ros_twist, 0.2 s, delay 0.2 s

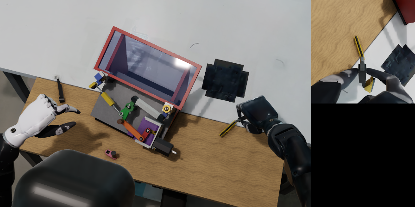R 532 -233 118, 12 25 -96, 70 66 26, 11, tips 1 93 167, 1 129 179, -12 97 120, -32 101 120, -51 103 119. L 332 189 265, 46 -73 -51, 58 -19 79, 31, tips -13 107 156, -14 161 161, 5 116 106, 20 117 104, 41 119 105. Camera -16 -147 1315, 39 13 -91, 31 -95 0

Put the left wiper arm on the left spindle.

right_twist: {linear: {x: -0.081, y: 0.082, z: 0.081}, angular: {x: 0.78, y: 0.44, z: -0.11}}
right_gripper: {position: 0.000}
right_thumb: {thumb_x: 0.000, thumb_y: 0.000, thumb_z: 0.000}
right_index: {index_x: 0.000, index_y: 0.000, index_z: 0.000}
right_middle: {middle_x: 0.000, middle_y: 0.000, middle_z: 0.000}
right_ring: {ring_x: 0.000, ring_y: 0.000, ring_z: 0.000}
right_little: {little_x: 0.000, little_y: 0.000, little_z: 0.000}
left_twist: {linear: {x: -0.027, y: -0.191, z: 0.049}, angular: {x: -0.04, y: -0.31, z: -0.12}}
left_gripper: {position: 0.028}
left_thumb: {thumb_x: 0.000, thumb_y: 0.000, thumb_z: 0.000}
left_index: {index_x: 0.000, index_y: 0.000, index_z: 0.000}
left_middle: {middle_x: 0.000, middle_y: 0.000, middle_z: 0.000}
left_ring: {ring_x: 0.000, ring_y: 0.000, ring_z: 0.000}
left_little: {little_x: 0.000, little_y: 0.000, little_z: 0.000}
